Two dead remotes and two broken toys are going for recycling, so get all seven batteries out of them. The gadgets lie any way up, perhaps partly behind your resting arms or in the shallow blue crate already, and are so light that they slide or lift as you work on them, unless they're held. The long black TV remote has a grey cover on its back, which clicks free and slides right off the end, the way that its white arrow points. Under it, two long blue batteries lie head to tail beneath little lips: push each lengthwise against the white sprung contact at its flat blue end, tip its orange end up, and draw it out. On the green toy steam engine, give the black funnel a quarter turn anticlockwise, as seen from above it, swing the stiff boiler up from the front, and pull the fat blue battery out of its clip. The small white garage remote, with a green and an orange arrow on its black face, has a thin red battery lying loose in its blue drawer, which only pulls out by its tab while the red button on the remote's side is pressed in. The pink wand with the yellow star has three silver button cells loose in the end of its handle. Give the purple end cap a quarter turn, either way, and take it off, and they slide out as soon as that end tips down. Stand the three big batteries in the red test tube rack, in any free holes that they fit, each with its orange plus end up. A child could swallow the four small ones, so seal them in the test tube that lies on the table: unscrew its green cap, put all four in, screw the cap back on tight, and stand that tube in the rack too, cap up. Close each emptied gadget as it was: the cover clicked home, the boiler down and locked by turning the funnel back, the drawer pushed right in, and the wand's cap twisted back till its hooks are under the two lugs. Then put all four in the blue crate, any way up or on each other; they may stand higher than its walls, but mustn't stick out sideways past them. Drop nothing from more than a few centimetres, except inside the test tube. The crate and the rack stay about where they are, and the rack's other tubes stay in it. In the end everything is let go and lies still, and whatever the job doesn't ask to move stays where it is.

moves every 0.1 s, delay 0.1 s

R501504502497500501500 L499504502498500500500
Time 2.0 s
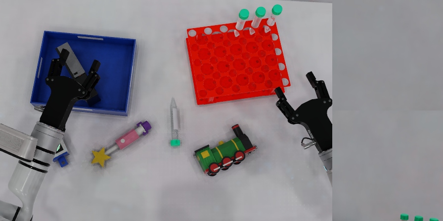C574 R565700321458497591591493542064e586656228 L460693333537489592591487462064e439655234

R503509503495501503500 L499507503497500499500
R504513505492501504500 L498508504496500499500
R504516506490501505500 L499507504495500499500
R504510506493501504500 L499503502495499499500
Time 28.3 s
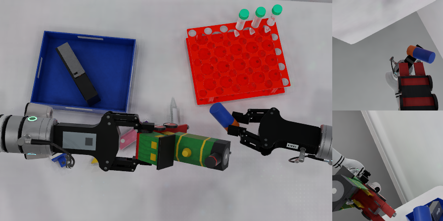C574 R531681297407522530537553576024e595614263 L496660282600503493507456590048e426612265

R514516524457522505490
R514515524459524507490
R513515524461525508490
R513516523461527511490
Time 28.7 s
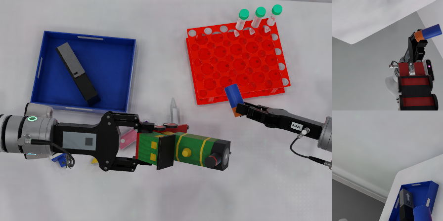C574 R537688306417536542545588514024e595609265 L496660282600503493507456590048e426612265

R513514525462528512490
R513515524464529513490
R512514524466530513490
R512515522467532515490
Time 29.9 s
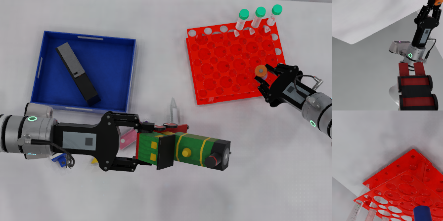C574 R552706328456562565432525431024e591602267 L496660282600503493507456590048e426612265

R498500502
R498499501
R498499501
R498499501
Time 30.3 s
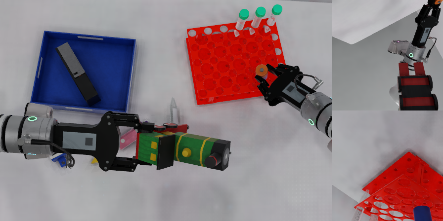C574 R551706329457562566430523432024e591602267 L496660282600503493507456590048e426612265

R498499501
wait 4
R501501499
R503502499
R503504499
R502505499
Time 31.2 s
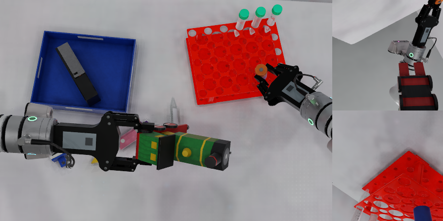C574 R552707329457562566430523432024e591603267 L496660282600503493507456590048e426612265

R501505499
R500505499
R500504498
R499503498
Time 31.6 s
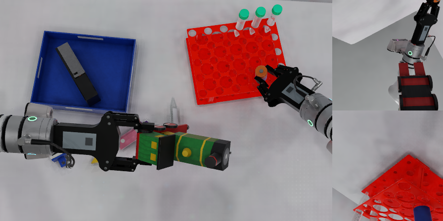C574 R552709328457562565431523432024e591604267 L496660282600503493507456590048e426612265

R500503499
R500504499
R502505501498500503490
R504506502494500506490
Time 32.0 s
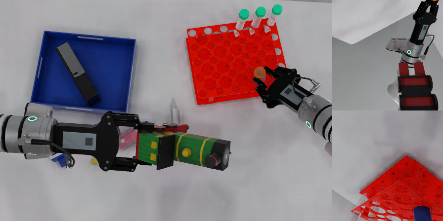C574 R551710328455562565430521432024e592605267 L496660282600503493507456590048e426612265

R505505502495499504490
R506504502496499503490
R504505502495500505490
R505506502495499504490
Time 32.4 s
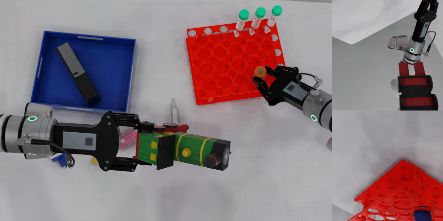C574 R552711330450563560428509431024e593607266 L496660282600503493507456590048e426612265

R504505499
R502502499
R501501499
R501502499
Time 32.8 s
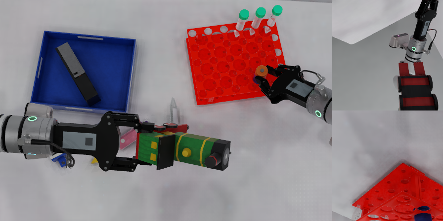C574 R553712330449563558429507430024e593608265 L496660282600503493507456590048e426612265

R501501499
R502501499
R501501499
hold
hold
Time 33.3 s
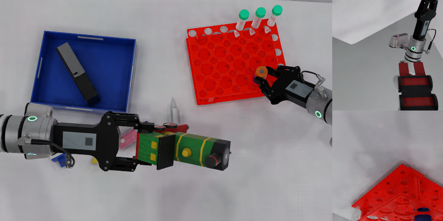C574 R553712329449564557429506430024e593609265 L496660282600503493507456590048e426612265

hold
R501502500500501501490
R501504501499501502490
R500506500498501503490
R498507500498500503490
R499509499497500503490
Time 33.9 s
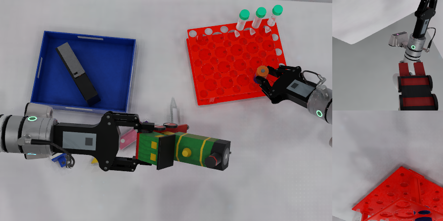C574 R553714330447563557428502431024e593611265 L496660282600503493507456590048e426612265

R499507499
R499505499
R498505499
R499504499500500500514
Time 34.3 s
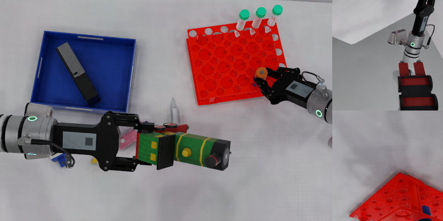C574 R553716330446563556428500431024e592613265 L496660282600503493507456590048e426612265

R499502498500500500512
R499501499500500501510
hold
hold
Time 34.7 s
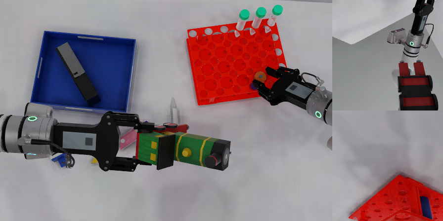C574 R553717330446562556428500431035e593614264 L496660282600503493507456590048e426612265

hold
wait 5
R503496498
R505492496
R511481491
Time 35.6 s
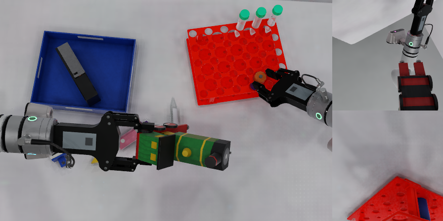C574 R554716328446563556428500431035e594612264 L496660282600503493507456590048e427611265

R516473487
R510459479499495505495 L502494501492503509490
R501449472497488509495 L504488503485505518490
R493444469497485510500 L505481506486505521490
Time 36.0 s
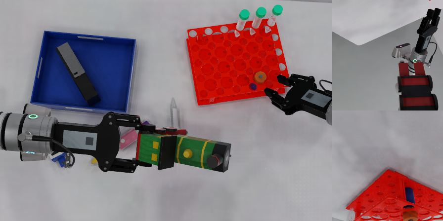C574 R556702318437560549434492425031e599601263 L497658282598514488515470594048e429603267

R488445469498486510500 L505482506487504520490
R482446469498486511500 L505483505487503520490
R481447469498487510500 L505484504488502520490
R481448469498487510500 L505484503489501520490
